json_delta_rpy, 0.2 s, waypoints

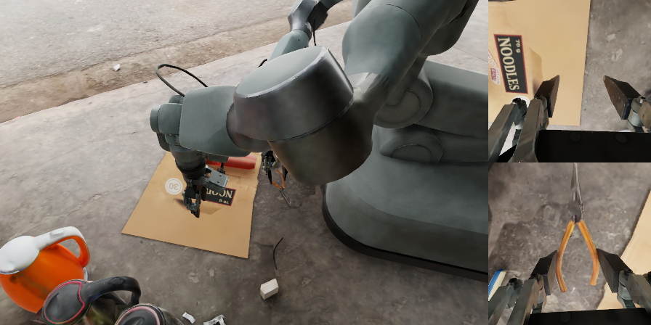R 204 86 64, -20 31 -93, 83 55 0, 50. L 380 342 198, -1 0 -100, -6 100 0, 55. Camera 149 762 869, 17 -66 -73, -97 -24 -1

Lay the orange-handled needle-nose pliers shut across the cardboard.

{"right": {"position": {"x": 9.3, "y": -25.2, "z": 20.6}, "rotation": {"roll": 0.4, "pitch": 0.3, "yaw": -8.3}, "grip": 0.08}, "left": {"position": {"x": 0.1, "y": 0.0, "z": 0.0}, "grip": 0.56}}
